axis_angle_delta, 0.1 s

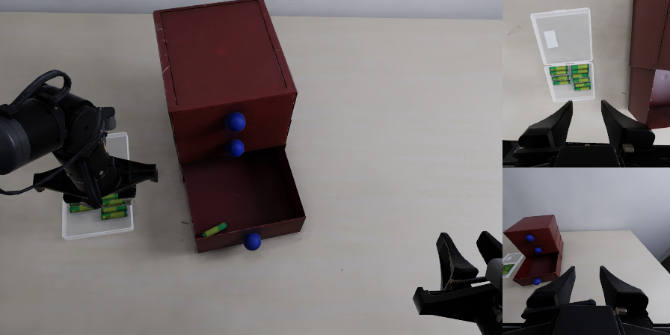R 175 -286 244, 91 8 -41, 8 -100 -2, 41. L 278 171 88, 0 -1 -100, 14 -99 1, 48. Camera 14 -19 722, 46 -3 -89, 3 -100 5

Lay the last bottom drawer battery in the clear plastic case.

right position: 0.0 0.0 0.0; rotation: 0.54 0.83 0.10 0.1; gripper: 4.2
left position: -3.7 -5.3 4.3; rotation: -0.10 -0.06 -0.99 21.9; gripper: 4.8
